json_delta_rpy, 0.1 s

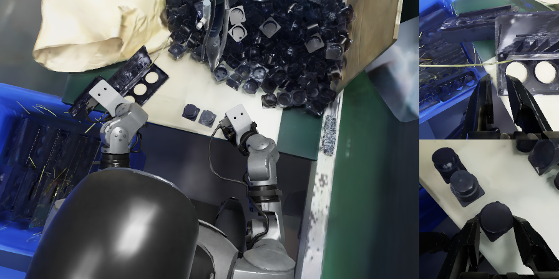R 311 -50 26, 48 51 -71, 72 -70 -1, 40. L 274 264 54, 28 57 -77, 89 -46 -2, 19. Camera 92 -47 757, 22 6 -97, 24 -97 -1

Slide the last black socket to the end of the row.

{"right": {"position": {"x": -0.5, "y": 1.9, "z": -0.7}, "rotation": {"roll": 0.2, "pitch": 0.0, "yaw": -0.1}, "grip": 0.35}, "left": {"grip": 0.23}}
